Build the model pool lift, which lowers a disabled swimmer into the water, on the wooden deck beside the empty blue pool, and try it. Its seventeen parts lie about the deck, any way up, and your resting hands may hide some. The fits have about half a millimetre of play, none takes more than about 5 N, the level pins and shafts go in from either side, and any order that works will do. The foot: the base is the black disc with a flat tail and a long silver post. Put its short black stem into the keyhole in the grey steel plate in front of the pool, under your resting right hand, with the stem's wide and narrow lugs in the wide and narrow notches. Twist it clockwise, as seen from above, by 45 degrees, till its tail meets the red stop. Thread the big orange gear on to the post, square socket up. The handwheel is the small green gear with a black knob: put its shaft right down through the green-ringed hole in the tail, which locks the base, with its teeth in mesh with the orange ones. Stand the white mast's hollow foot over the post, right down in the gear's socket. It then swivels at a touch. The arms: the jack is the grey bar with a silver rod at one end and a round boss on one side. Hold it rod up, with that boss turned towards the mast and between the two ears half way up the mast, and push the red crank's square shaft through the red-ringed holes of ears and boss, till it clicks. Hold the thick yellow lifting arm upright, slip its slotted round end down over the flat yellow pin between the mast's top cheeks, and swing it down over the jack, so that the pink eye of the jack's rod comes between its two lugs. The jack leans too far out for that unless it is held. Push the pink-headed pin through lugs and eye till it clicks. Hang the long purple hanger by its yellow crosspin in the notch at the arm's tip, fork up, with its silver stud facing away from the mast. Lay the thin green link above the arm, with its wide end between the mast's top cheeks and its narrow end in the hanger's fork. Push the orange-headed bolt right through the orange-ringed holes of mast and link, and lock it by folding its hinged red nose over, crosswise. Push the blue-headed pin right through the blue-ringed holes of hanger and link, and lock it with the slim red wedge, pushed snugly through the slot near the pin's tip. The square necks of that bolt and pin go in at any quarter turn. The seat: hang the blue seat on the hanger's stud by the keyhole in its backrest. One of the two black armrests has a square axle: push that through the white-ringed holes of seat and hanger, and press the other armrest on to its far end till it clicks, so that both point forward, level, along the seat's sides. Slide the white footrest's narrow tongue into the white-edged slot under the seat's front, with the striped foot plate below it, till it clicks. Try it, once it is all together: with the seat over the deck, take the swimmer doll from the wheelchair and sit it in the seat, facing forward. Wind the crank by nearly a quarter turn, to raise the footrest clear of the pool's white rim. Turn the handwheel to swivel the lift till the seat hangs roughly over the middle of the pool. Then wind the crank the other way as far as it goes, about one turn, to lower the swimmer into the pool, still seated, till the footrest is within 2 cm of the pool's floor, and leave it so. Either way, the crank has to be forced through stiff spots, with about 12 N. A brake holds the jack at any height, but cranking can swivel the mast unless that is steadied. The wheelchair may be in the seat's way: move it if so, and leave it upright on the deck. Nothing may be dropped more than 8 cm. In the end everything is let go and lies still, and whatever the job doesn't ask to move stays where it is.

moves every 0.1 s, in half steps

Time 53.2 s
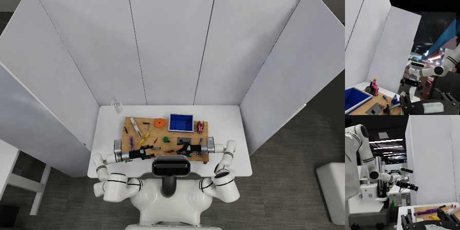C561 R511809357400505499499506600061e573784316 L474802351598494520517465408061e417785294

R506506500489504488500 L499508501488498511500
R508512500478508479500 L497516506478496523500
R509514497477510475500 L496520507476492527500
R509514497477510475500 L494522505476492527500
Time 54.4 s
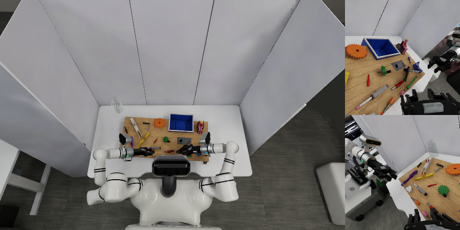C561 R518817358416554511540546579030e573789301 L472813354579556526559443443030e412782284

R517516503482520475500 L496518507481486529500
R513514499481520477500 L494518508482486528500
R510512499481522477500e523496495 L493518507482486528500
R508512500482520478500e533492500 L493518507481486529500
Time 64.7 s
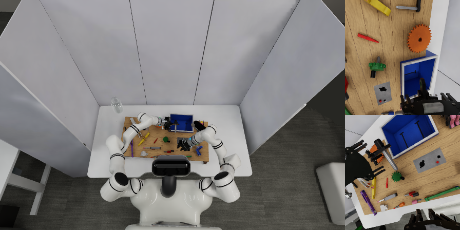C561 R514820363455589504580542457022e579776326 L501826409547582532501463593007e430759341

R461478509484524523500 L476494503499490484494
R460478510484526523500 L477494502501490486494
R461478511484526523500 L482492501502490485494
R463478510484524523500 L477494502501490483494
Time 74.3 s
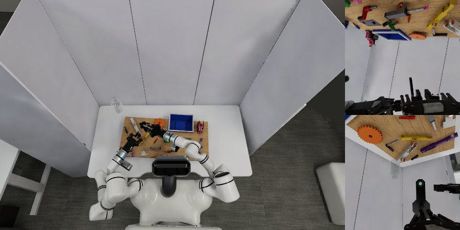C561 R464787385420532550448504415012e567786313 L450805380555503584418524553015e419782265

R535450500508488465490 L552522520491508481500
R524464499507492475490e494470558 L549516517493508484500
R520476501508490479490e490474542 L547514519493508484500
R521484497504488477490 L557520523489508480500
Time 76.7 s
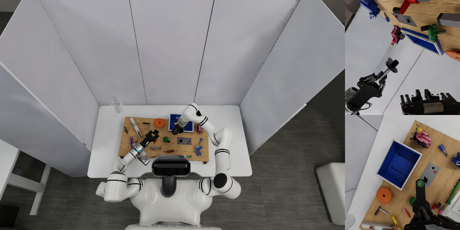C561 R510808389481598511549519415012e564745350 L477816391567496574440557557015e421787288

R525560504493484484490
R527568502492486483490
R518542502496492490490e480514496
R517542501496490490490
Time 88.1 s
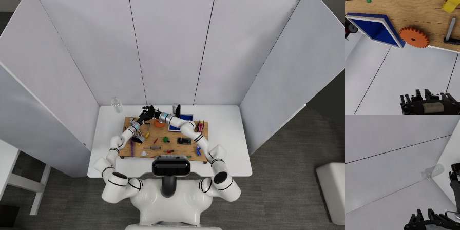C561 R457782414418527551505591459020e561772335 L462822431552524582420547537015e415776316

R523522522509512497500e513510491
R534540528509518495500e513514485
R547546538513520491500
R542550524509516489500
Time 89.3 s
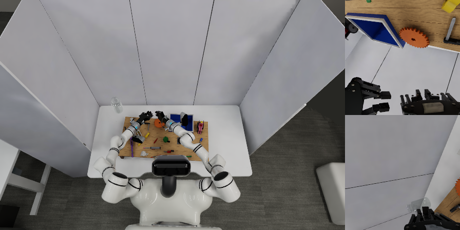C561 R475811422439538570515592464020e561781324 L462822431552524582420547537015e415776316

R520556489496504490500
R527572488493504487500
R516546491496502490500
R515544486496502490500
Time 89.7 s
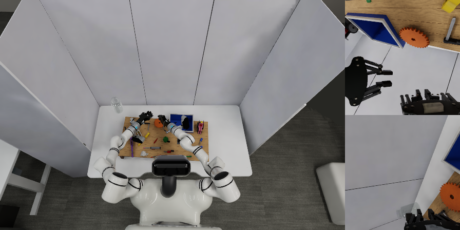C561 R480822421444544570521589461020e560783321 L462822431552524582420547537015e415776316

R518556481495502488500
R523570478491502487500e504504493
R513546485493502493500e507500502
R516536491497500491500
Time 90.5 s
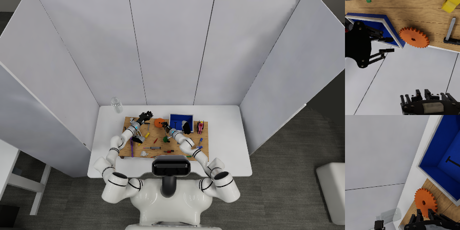C561 R485839415451556567531583454020e560784319 L462822431552524582420547537015e415776316

R504516493499500496500
R502516493
R502516493
R503514494499500499500
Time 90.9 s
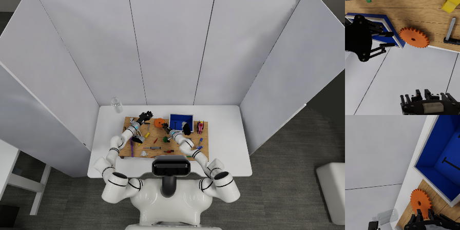C561 R486842414452557567533582453020e559784318 L462822431552524582420547537015e415776316

R503512494
R503512494497500497500
R503512494e505496509
R500508497e507496510
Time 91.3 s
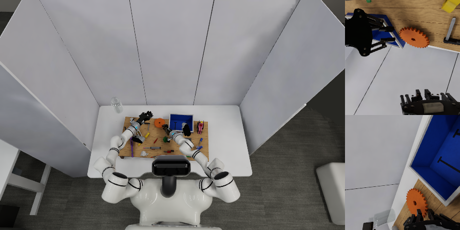C561 R487845413453559566533581452020e560784319 L462822431552524582420547537015e415776316

hold
hold
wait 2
R494512505
R493524510
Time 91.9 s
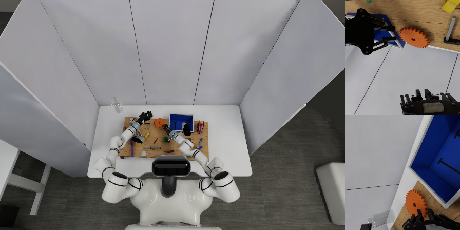C561 R487847414453559566534581452020e559783320 L462822431552524582420547537015e415776316

R491518505
R488512505
R488514508
R490514507
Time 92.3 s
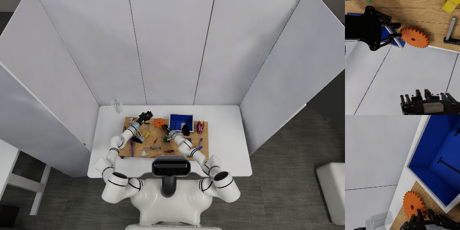C561 R486850416453559566535581452020e556782322 L462822431552524582420547537015e415776316

R493506504
R493504504
R491504508
R488502508
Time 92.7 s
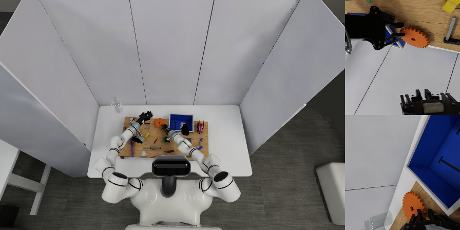C561 R485851417453559566534581452020e554780324 L462822431552524582420547537015e415776316

R491500505
R493500504
R493502507
R491500505
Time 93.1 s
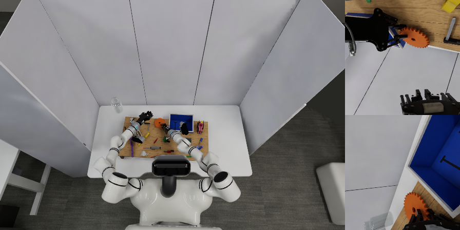C561 R484852419453559566534581452020e552779326 L462822431552524582420547537015e415776316

R494498500
R497500497
hold
hold
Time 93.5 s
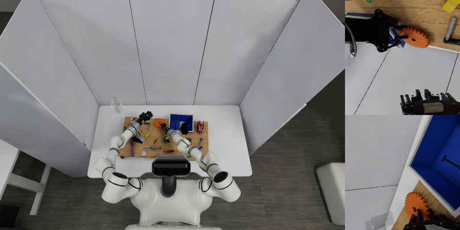C561 R483851419453559566534581452020e552779326 L462822431552524582420547537015e415776316

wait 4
R499498501
R499496501
R497490503
R497484506
R498484507500500500495
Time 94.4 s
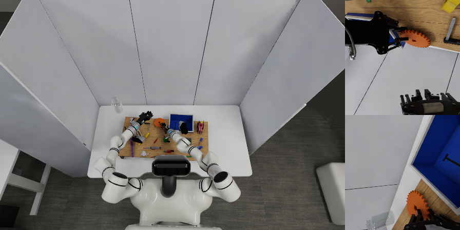C561 R482850419453559566534581452019e552779327 L462822431552524582420547537015e415776316

R498486507500500500495
R497484508500500500495
R497484508
R495484510
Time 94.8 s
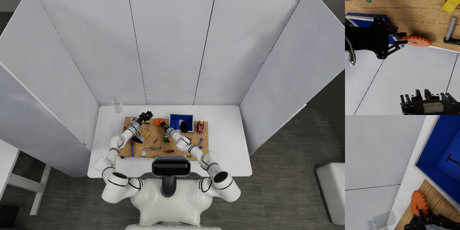C561 R482847420453559566534581452014e553778328 L462822431552524582420547537015e415776316

R493486510
R493486510
R495486510
R498486510500502500495
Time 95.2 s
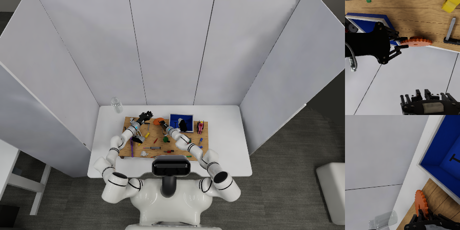C561 R481845422453559566534581452013e552777329 L462822431552524582420547537015e415776316

R495484510500502500495
R496490507500500500488
R496494504501498501491
R500500503501500499495
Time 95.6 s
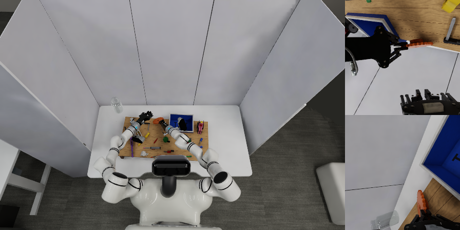C561 R480844423453559566534581452006e552776330 L462822431552524582420547537015e415776316

R501500501500500500495
R499500499500500500495
hold
hold
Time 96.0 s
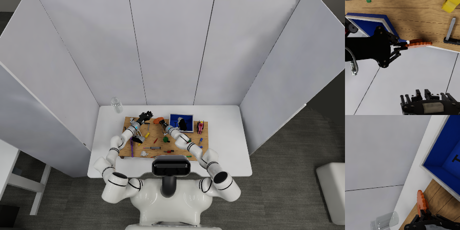C561 R480844423454559566535581452006e552776329 L462822431552524582420547537015e415776316

hold
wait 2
R504476493
R508452485
R518452484494504503495
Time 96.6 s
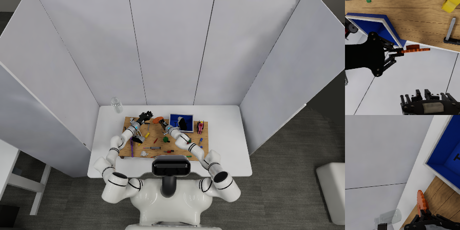C561 R480837420453559566534581451006e556778328 L462822431552524582420547537015e415776316

R528466483487508504495
R529474484486508505495 L500500500499500501530
R526478487486508505495e539484518 L500500500499500501530
R524482488486508505495e539480524 L497500500500500500519
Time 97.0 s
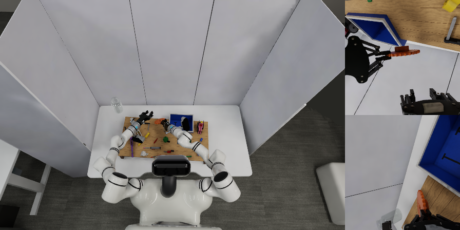C561 R485832416454564562527576441006e562777329 L462822431552524582419547537042e414776316

R526478492489508502495
R524480491487508504495
R522482488486508505495
R527480485484510507495e531482515 L520492481491502487500
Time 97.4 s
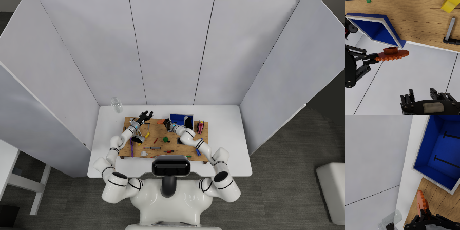C561 R489828413455568557520570432006e567774332 L463821430552524582421549536044e414776316

R528478483484510507495e533480515 L538486459484502474500
R535470481480512508495 L540486452481502471500
R539464477474514510495 L534490452478502471500
R543460473471516510495 L537484455481504471500
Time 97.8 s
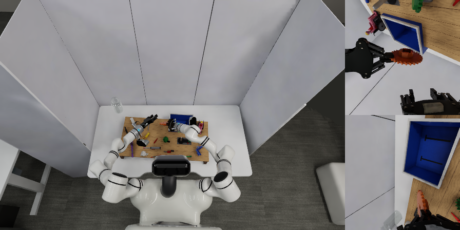C561 R496822408455574549508558419006e573771334 L472818420560523577435570530044e409775311

R545460472471516510495 L538486453481502471500
R544460470471516510495 L538486453481502471500
R544462470470516512495 L540486452481502471500
R544460470470516512495 L538486453480502470500
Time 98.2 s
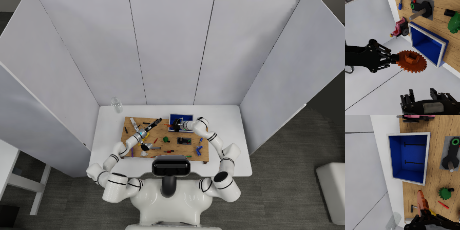C561 R504814401453580537493539408006e579766336 L482814410566520573453586520044e407776306

R544460470470518512495 L541486453480502470500
R544460470471516510495e515482508 L541484453481502471500
R544460470471516510495e514484506 L543484452480504470500
R541462467470516512495 L543484452479504468500
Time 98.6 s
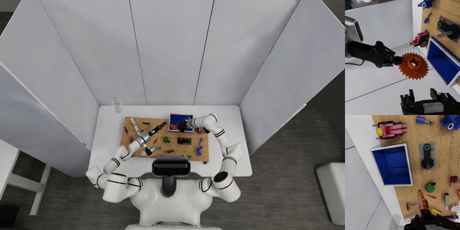C561 R512806395450583525478516404006e583762337 L491811401571515569473596507044e406777302

R542462469470516512495 L544482453481502468500
R544462470470516512495 L546482452481502468500
R542462472470516512495 L547484451481504468500
R535468476474514508495 L546482452481504468500
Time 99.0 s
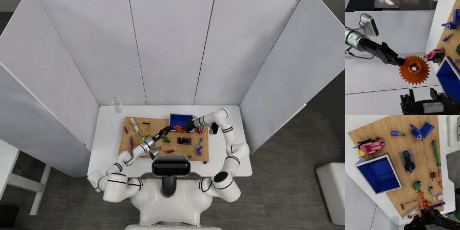C561 R520799388445582513467493406006e587758338 L500807391575507565496600494044e408779298

R529474481481510506495 L541482456481502471500
R517484489488506505495 L525488471488500481500
R509496497496504501495 L521492478489500485500
L521492478491502484500
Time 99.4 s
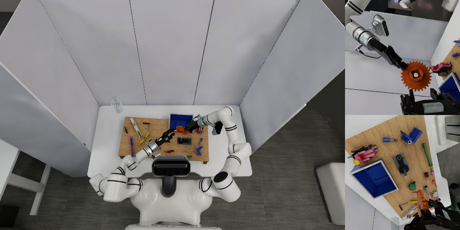C561 R523796386443582510463486408006e589756338 L506805385577502564510598485044e411781294

L521490478492502486500
L515496484492500488500
L510496490495500491500
L509496492496502493500
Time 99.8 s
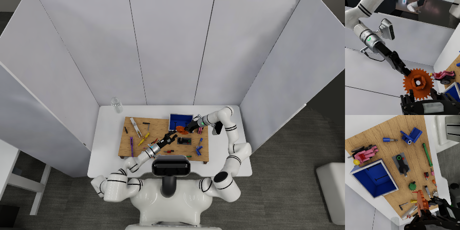C561 R523796386443582510463486408006e589756338 L509803381577499564517597480044e412783292

L507498490496500496500
L507498490496500496500
L509496492496500493500
L509496492496500493500
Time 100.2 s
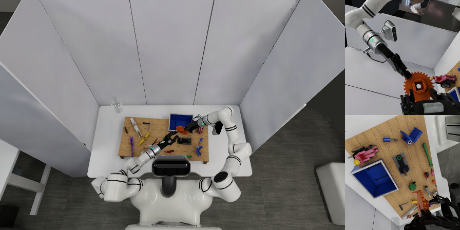C561 R523796386443582510463486408006e589756338 L510803380577498563520595478044e413783291

L507498490497502494500
L504498493
hold
hold
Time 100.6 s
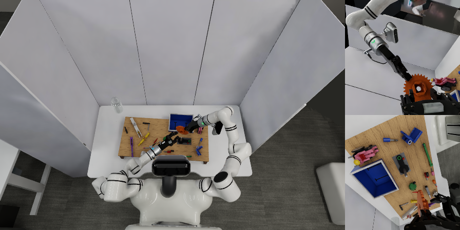C561 R523796386443582510463486408006e589756338 L511802379578497563522595477044e414784291

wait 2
L511504509493498490500
L521506516492496483500
L523500516495498483500
L518494513498500489500
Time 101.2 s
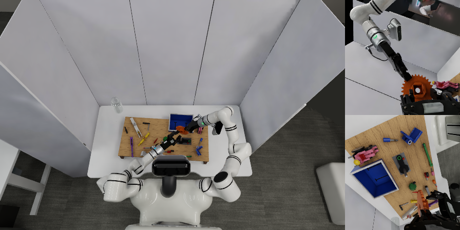C561 R523796386443582510463486408006e589756338 L515804381576493564531591473044e419786293

L514494512
L512496510
L510498510
L508498509499498499500
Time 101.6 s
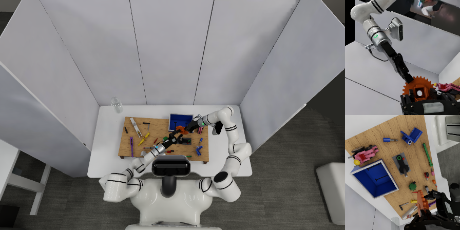C561 R523796386443582510463486408006e589756338 L517803383576492564532591473044e421786295

L508498509
L508500509
L504502507500500500492e499498514
L501500504500500500492e495496513
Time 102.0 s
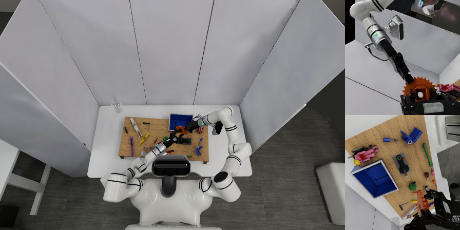C561 R523796386443582510463486408006e589756338 L518803384576492565533590473039e422787296

L499500501500500500460
L500500500500500500463
L500500500500500500466
L500500500500500500466
L500500500500500500466
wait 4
R500500497500500500514
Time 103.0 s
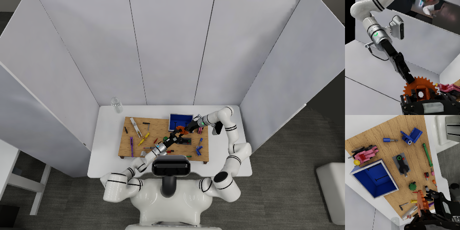C561 R523796386443582510463486408006e589756338 L518803384576492565533590473035e422786297

R502500496500500500508
R502498496500500500506
R503498497
R513482496
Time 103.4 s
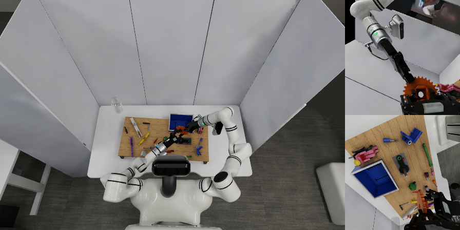C561 R524795386443582510463486408014e589756338 L518803384576492565533590472035e422786297

R524466494
R530458494
R531456493
R520474495
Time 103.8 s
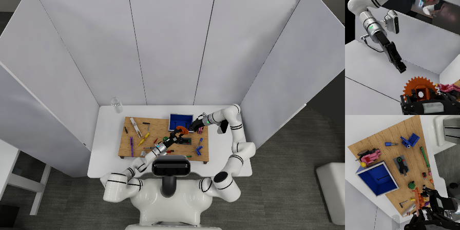C561 R529787385443582511463486408014e592752338 L518803384576492565533590472035e422786297

R507492499
hold
hold
R497520476497496508500 L502498511512504510490
R493538452497494517500 L505496520525508521490
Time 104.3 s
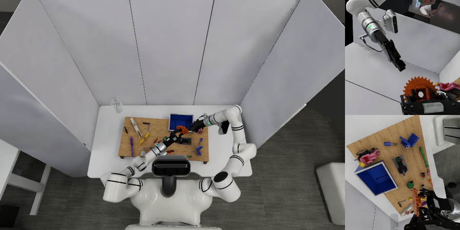C561 R530789382440580509465484408014e594754336 L518803386577492563528593477035e422786299

R496532463497498511500 L504494513518506513490
R494532464498498513500 L505494509515504510490
R492538453499494517500 L507496513519506515490
R493546446496496520500 L505494517522506515490
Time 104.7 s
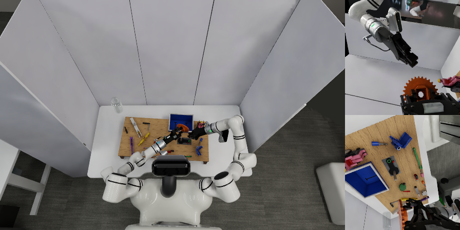C561 R529796374432573507470481407014e596764326 L519803389580492559518598489035e421784305

R492544447496496520500 L506494519525508518490
R491544446496496520500 L508494520529508522490
R492538453497496517500 L508492523532508522490
R494530462497498514500 L508494523530510524490
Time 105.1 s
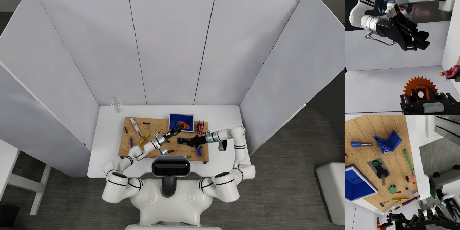C561 R527804364424565503476476406014e595773315 L520802393585494553502600509035e422781313

R495516480497500508500 L509492522530510524490e498474548
R496506493 L508492520532510522490
L509496519530510521490
L509496519532508522490
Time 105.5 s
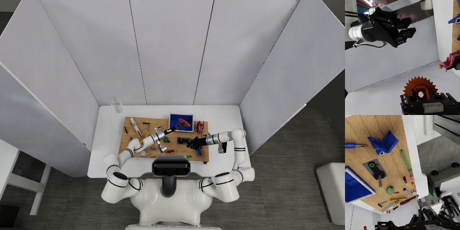C561 R527806362422563503476475406014e595775313 L522801398588497547486594531035e423777322

L508494517532508522490
L508496517532508522490
L508498517532508522490
L509498513532508522490
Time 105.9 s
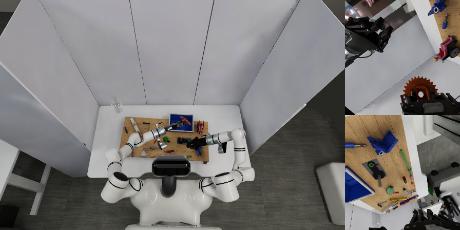C561 R527806362422563503477475406014e595775313 L523801402591502542474581553035e425773327

L508500514532508522490
L508500514530508521490
L508500512530508521490
L510502510533508521490
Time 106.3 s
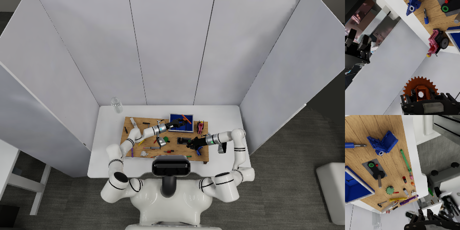C561 R527806362422563503477475406014e595775313 L524802405592508538466561571035e427770332

L507504513533508521490
L510504510532508520490
L511502506532508520490
L511504506530508521490
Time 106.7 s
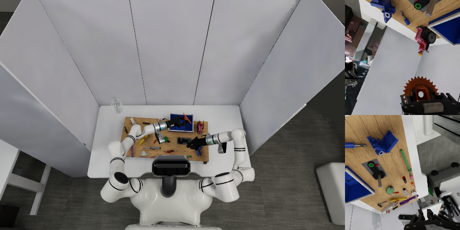C561 R527806362422563503477475406014e595775313 L526803407593513535462536585035e430767335

L507506510530508521490
L505506512532508520490
L508506509532508520490
L511506503530510521490
